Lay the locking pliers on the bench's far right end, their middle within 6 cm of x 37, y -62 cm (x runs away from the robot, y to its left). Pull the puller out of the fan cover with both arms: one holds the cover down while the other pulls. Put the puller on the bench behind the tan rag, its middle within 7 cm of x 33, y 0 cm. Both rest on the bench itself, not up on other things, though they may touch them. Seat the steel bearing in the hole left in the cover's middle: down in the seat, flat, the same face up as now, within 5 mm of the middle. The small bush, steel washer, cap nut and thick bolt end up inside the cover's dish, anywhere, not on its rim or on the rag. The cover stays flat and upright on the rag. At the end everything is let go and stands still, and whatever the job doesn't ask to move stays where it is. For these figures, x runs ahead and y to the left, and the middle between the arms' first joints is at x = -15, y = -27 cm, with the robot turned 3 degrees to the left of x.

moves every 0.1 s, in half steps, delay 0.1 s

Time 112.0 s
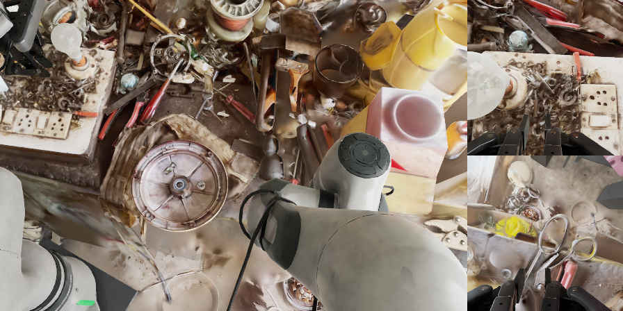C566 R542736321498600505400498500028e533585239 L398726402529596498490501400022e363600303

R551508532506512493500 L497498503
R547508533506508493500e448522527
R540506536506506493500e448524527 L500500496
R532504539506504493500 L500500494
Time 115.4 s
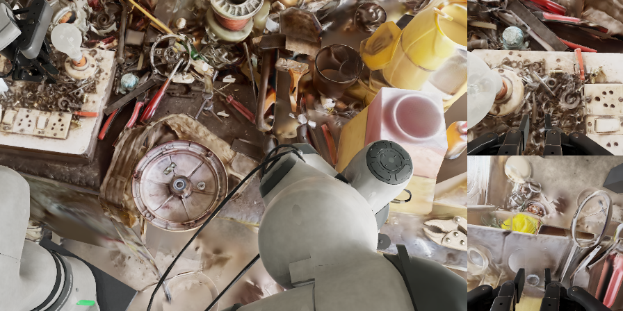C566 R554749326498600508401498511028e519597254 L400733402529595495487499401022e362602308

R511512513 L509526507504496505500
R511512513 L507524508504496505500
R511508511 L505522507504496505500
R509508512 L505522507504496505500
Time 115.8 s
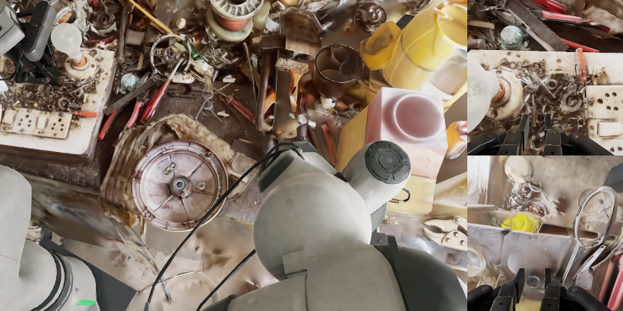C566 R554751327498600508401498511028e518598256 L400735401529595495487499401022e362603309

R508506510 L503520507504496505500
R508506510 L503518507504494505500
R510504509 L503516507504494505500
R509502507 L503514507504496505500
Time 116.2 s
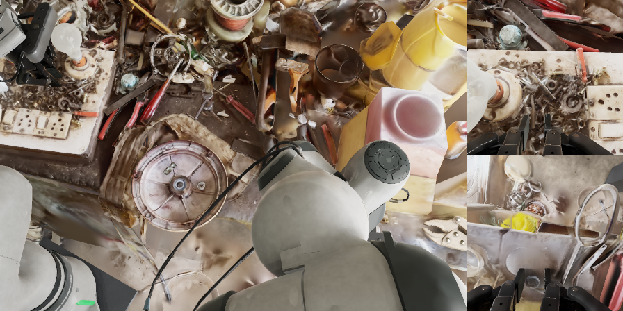C566 R554752328498600508401498511028e518599257 L401736401529595495487499401022e362603310

R509500507 L503514507504496505500
R509500507 L503514507504496505500
R508500505 L504512505504496505500
R506500504 L503508503
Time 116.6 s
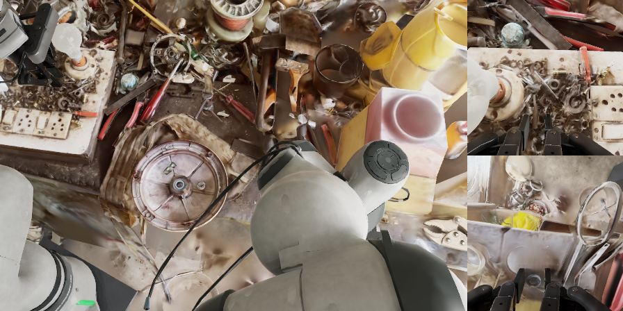C566 R555752328499600508401499511028e517599257 L401737402528596496488500401022e362604311

hold
L496500500
L493498498
L493498498
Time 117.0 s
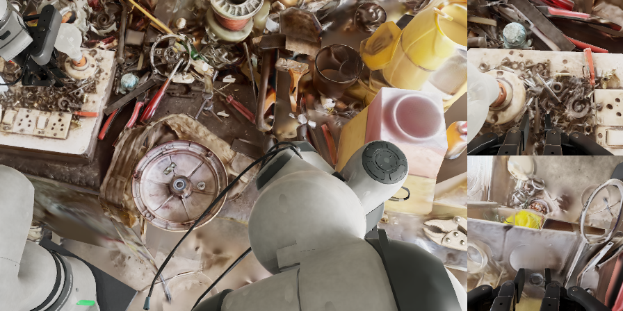C566 R555752329501600509401500511028e517600257 L402738403528596498489501401022e362604311

L495498498
L495498498
L495498498
L495498498
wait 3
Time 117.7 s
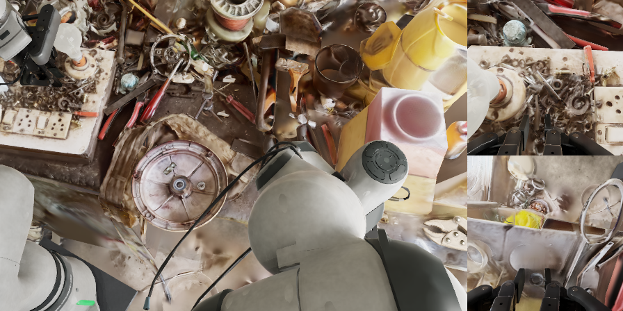C566 R555752329501600509401500511028e517600257 L401738403527596498489501401022e363603311

hold
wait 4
R497502499 L502500499499500498492
R497504499 L503502501499500498492
R497506499 L503504501499500498494
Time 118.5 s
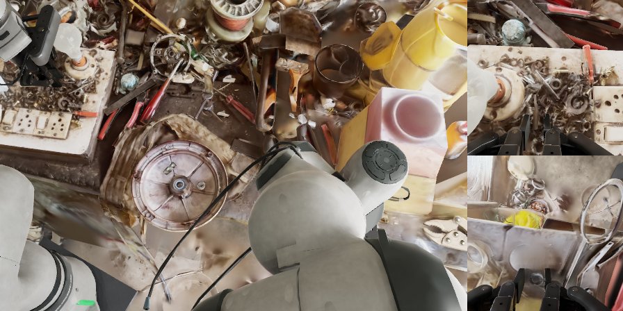C566 R555752329501600509401500511028e517600257 L401738402527596498489500401017e363603311

R499508498 L503504501
R502506499500500500472 L503504501
R504506499499500498472 L503504501
R502506499499498498475 L504504500499500498486
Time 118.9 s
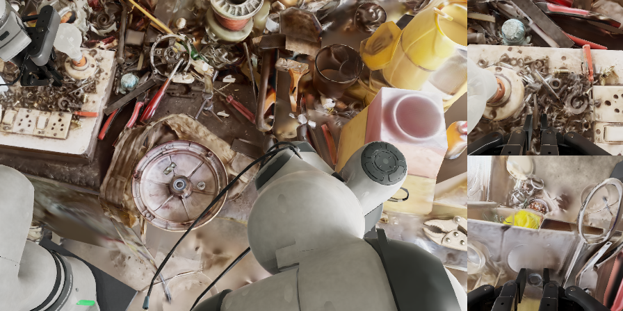C566 R555752329500600509401499512021e517600257 L400738402527596498489500401014e363603311

R499506498499498498484 L504504500499500498486
R499506498499498498484 L504504500499500498488
R499506498498498501484 L503506497
R501506497 L502504495
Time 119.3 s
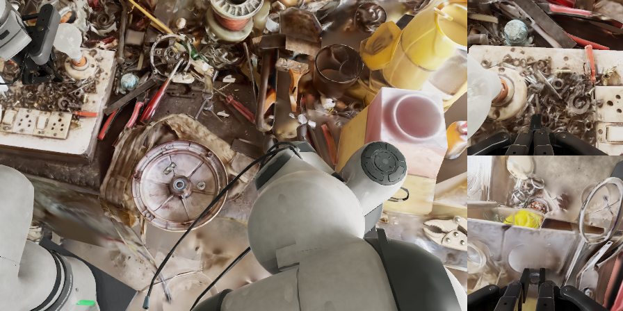C566 R555752329501600509401500511016e517600257 L401738403527596499489501401001e363603311

R501506497 L502504495
R501506497 L502504495
R501506497 L502504495
R501506497 L502504495
R501506497 L502504495
R501506497 L502504495
R501506497 L502504495
R501506497 L502504495
R501506497 L502504495
R501506497 L502504495
R501506497 L502504495
R501506497 L502504495
R500494496 L502496495
R500482496 L502490495
R489460476498496501490 L503490497497502499516
R478440459500492500490 L503488497499502498516
R466422445501492504490 L504488499499502498514
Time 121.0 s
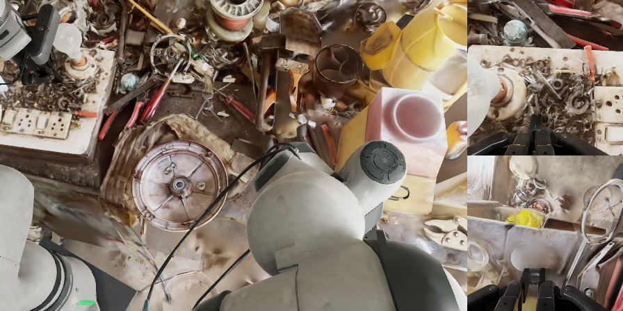C566 R556751329502600509400501509016e517599256 L401738402527596498490500401007e363603311

R436424450503488507490 L503488503
R413432459502484512490 L505488507
R403444471503480514490 L503488507
R400454485505478513490 L503488507
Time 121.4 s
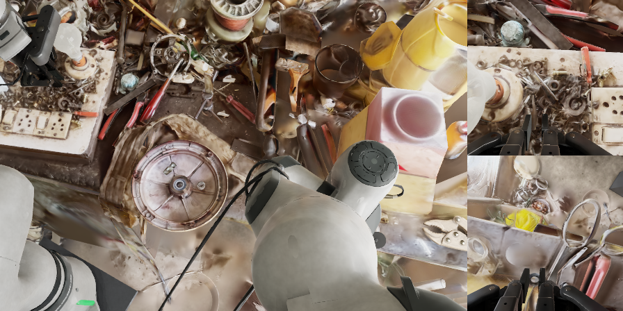C566 R548742326502599510400502501016e519592246 L401738402527596497490499401017e362603311

R402460495504478511490 L503488507
R406466502504478509490 L501490508
R408468506504476509490 L501490508
R408468512504476509490 L501492508
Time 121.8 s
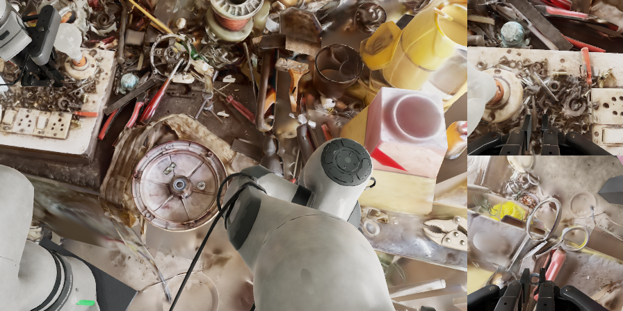C566 R534737327497599513401499487016e522588240 L401738402528596497489500401017e362603311

R406466517504476509490e509490479 L500494506
R403472514503474507490e504492481 L498498505
R398478507503472507490 L498500505
R398484503501472508490 L498500505
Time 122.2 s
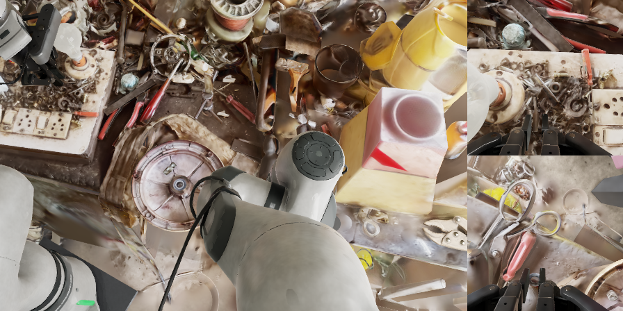C566 R520733330494599516403498476016e521588238 L402737402528596497489500401017e362603311

R399492498501472508490 L498500505
R400496496501474508490 L498502505
R403502493500474506490 L498502505
R406506496502474506490 L498504505
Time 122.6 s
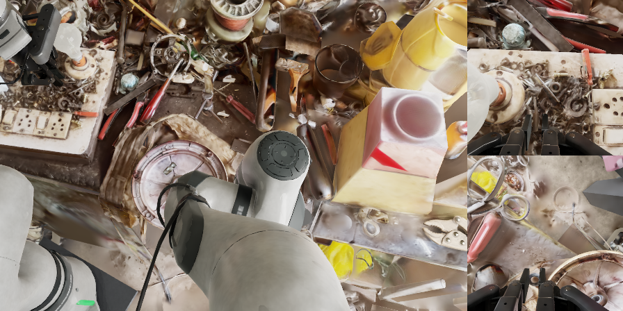C566 R504732330488598516408495462016e519589237 L402737402528596497489500401017e362603311

R409510499501476504490 L499504503
R413512502503476503490 L499506503
R419524508503480501490 L499506503
R428534513503484501490 L499506503
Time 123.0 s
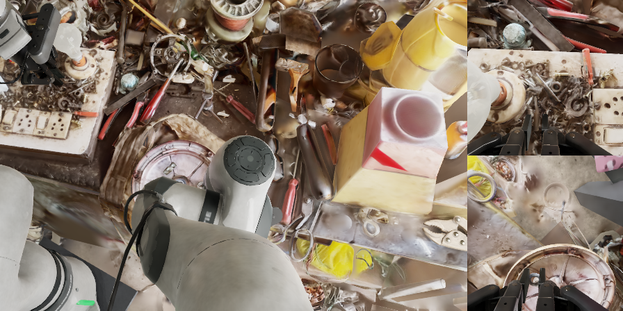C566 R489733329483597516413493451016e515590237 L401737402528596497489500401017e362603311

R443540518502488499490 L499506503
R457538521502490499490 L499508503
R475538518501494497490 L499508503
R489536515 L500506504
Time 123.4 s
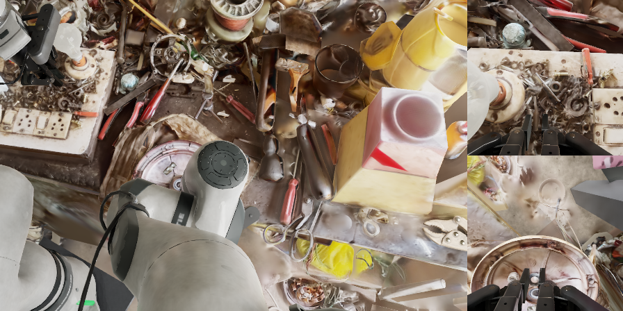C566 R479738330482597516417493445016e508595239 L401738402528596497489500401017e362603311

R498532511e486520525 L500504506
R502526510e492516524 L502502506
R504516509 L501502504
R502512510
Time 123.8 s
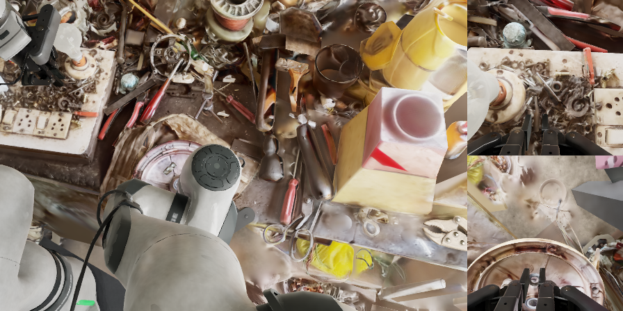C566 R478744331483597516417494445016e505598242 L401738403529596497489500401017e362604311

R501510508
R498514507 L496502500
R500510506
R500510506
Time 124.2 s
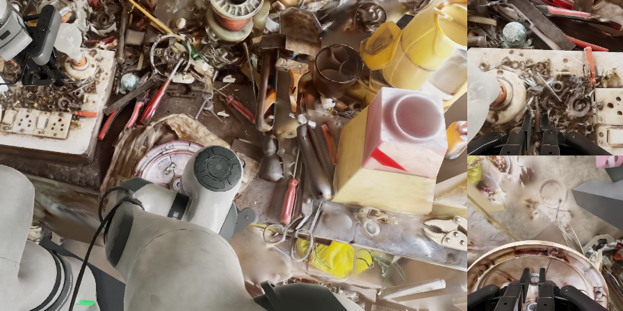C566 R478746331482597515417494445016e505599244 L401739403528596497488501401017e362604312

R500508506
R500504506503498501514
R502500506503498501514
R503498507501498502514
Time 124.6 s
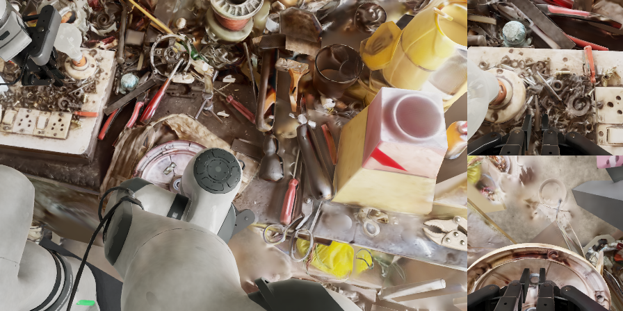C566 R478747331482597516417494444020e504600244 L401739403528596497489501401017e362604312

R503498507500500500506
R500496506
R499498503
hold
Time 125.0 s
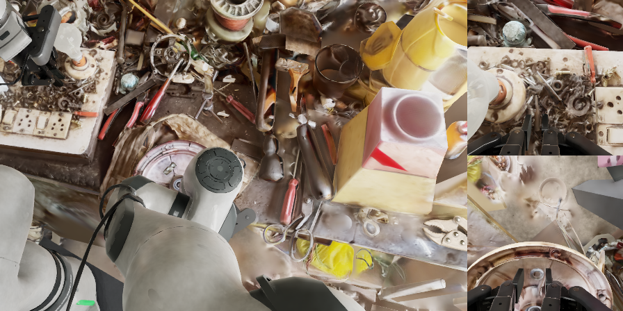C566 R478747332482597516417494444030e504600245 L401739403528596497489501401017e362604312

hold
hold
hold
hold
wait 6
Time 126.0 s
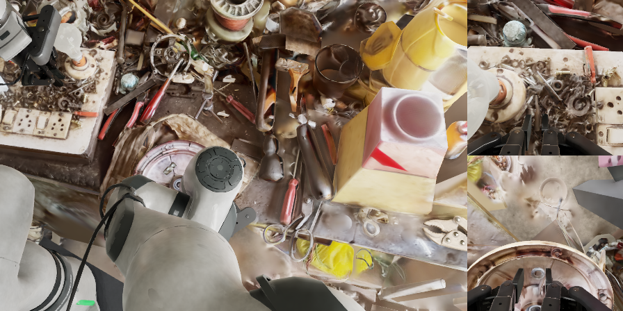C566 R479747332482597516417494444030e504600245 L401739403528596497489501401017e362604312

hold
hold
hold
hold
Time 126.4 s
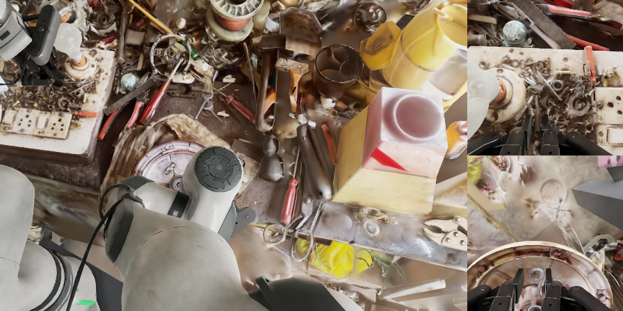C566 R478747332482597516417494444030e504600245 L401739403528596497489501401017e362604312

hold
R507470497 L502500499500500500484
R514442492 L502500499500500500484
R515426488 L502500499500500500486
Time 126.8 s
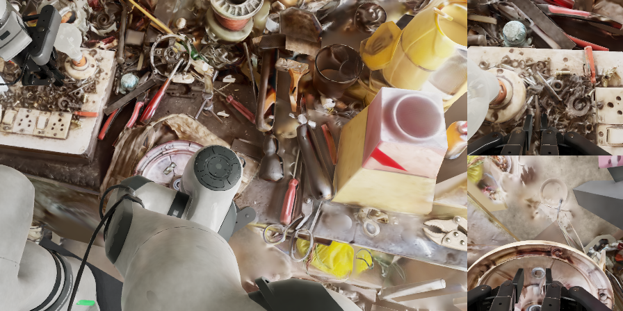C566 R479746332483597516417495444030e504599244 L401739403528596497489501401011e362604312

R528420466 L500500500500500500493
R543420445498500507500 L500500500500500500493
R550430436497498508500 L500500500500500500493
R557434426497498508540
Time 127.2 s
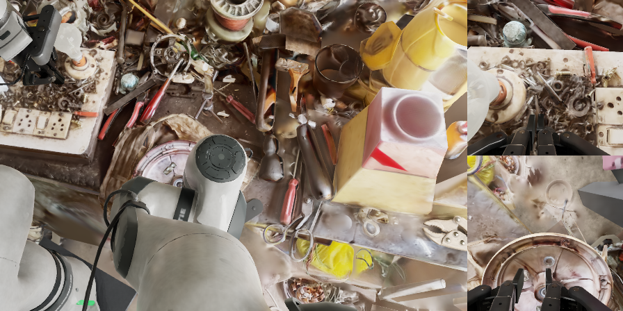C566 R484737332485597517417497444030e509594239 L401739403528596497489501401007e362604312

R557438426497498510540
R552442429499500509540
R533454442500500511540
R522460446502500512536
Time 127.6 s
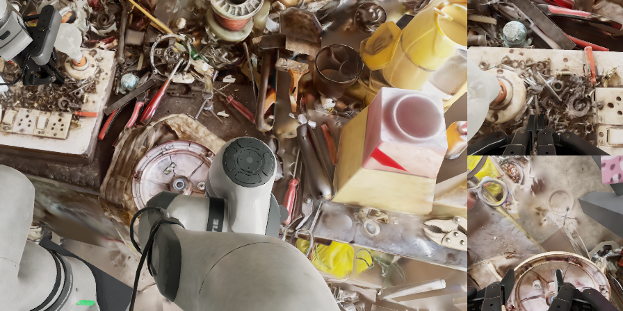C566 R494730326487598515417497444058e522587235 L401739403528596497489501401007e362604312

R514466454502498512526
R515468460504498509517
R510470464502500512507
R503470469503500514500
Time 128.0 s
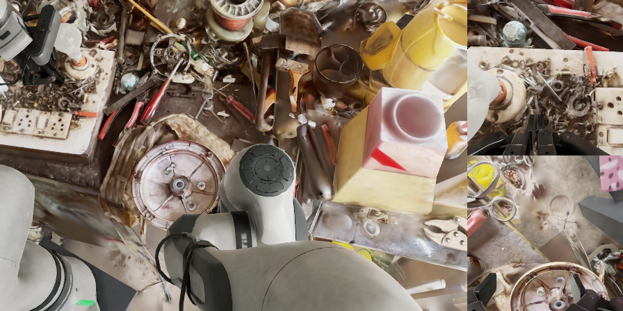C566 R499727321487598515417498444089e534583233 L401739403528596497489501401007e362604312

R500472472503500514500
R500472478505500513500
R501474480504500511500e562492478
R497474482504498511500e553492475
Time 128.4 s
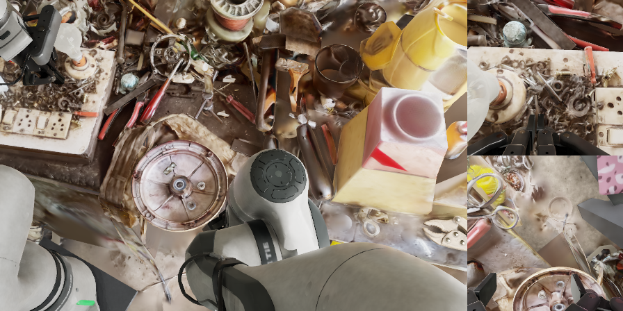C566 R502725318486598514417496445089e543581232 L401739403528596497489501401007e362604312

R494476485506498510500
R494478490505498509500
R490480491505498509500
R489482494505498509500
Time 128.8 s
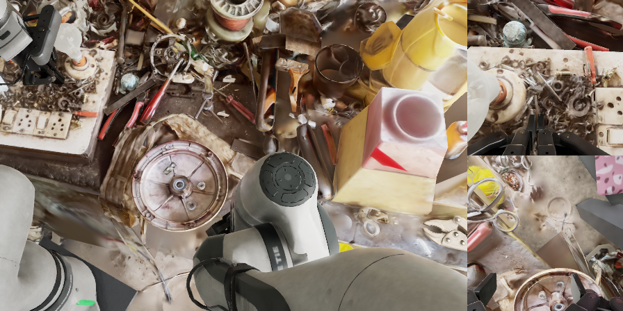C566 R503724317485598514417495445089e546581230 L401739403528596497489501401007e362604312

R487484494505498507500
R489484494505498507500
R492486495505498507500
R494490496502498506500
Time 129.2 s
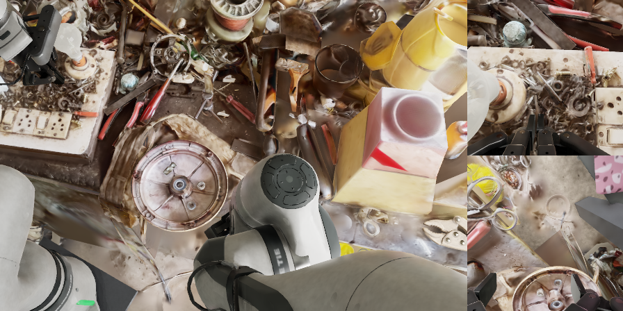C566 R502723317484598515417495444089e548581230 L401739403528596497489501401007e362604312

R497494497
hold
hold
R503504501
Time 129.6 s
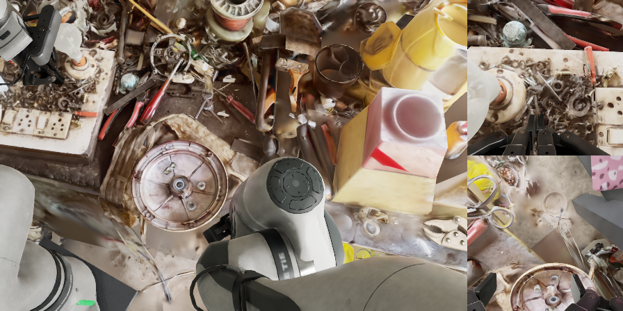C566 R501721316481597516417493444089e550581228 L401739403528596497489501401007e362604312

R503504501
R503504503
R503504503
R501504504
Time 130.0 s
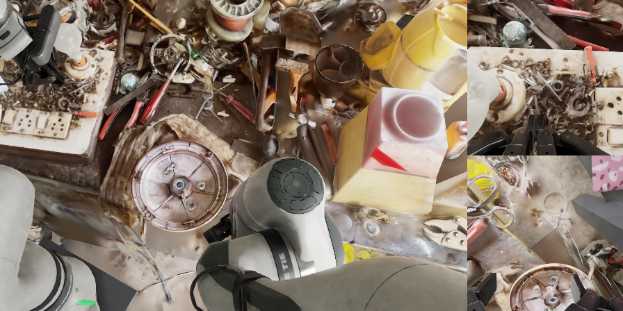C566 R501722316481597516418493443089e550581228 L401739403528596497489501401007e362604312

R501504504
R501504504
R501504502
R501504502
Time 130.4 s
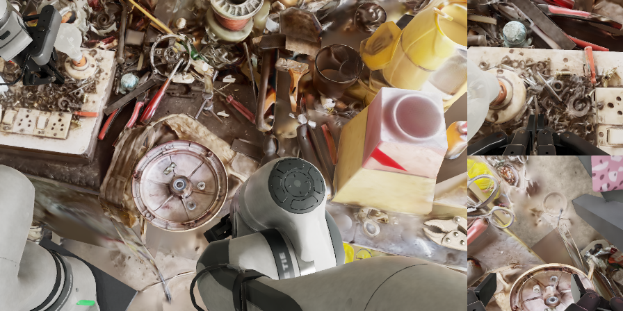C566 R501722316481597516418493443089e550581228 L401739403528596497489501401007e362604312

hold
hold
hold
R497498503
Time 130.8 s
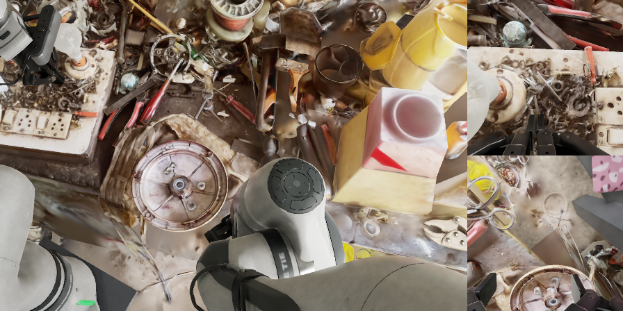C566 R502722316482597515418493444089e550581229 L401739403528596497489501401007e362604312

R497498503
R497498503
hold
hold
hold
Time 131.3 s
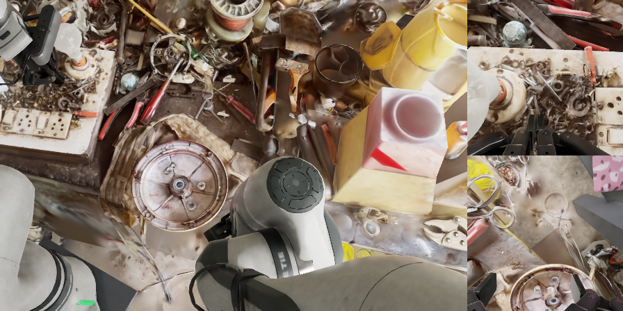C566 R501722316482597516418493443089e549581229 L401739403528596497489501401007e362604312

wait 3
L497488499
L494476500
L492438486
L490402469
L503406441
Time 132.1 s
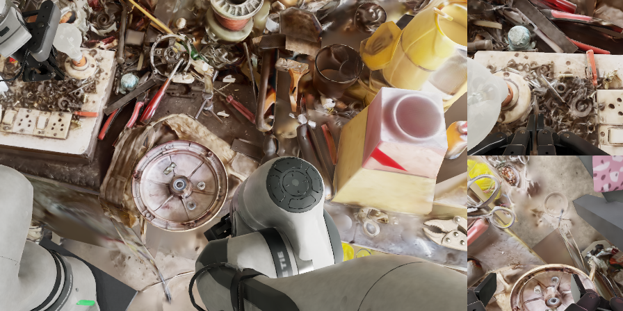C566 R501722316482597516418493443089e549581229 L402734404529596499489502401007e362603309

L516428414495500504493
L532456395493502505493
L528482412491504504493
L542500420490500502493
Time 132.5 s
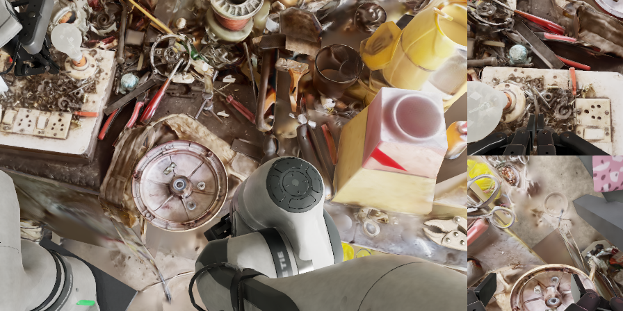C566 R501722316482597516418493443089e549581229 L405721397528596501490504401007e366597297

L555508427490498502493
L573510429491496499493
L556508444494496500493e519486484
L558514450494494500493
